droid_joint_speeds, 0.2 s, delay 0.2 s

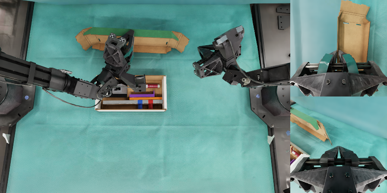R joints -3 -4 63 -98 42 140, 159 -190 68, 70 41 -59, 52 -85 2, 0. L joints -2 22 34 108 70 -64, 170 39 129, 88 -47 -12, -15 -4 -99, 2. Camera -130 9 684, 20 -2 -98, 1 -100 2

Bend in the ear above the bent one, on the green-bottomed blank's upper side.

[0.00, 0.00, -0.01, 0.03, 0.00, -0.04, 1.00, 0.01, -0.03, 0.00, -0.01, -0.05, 0.00, 1.00]
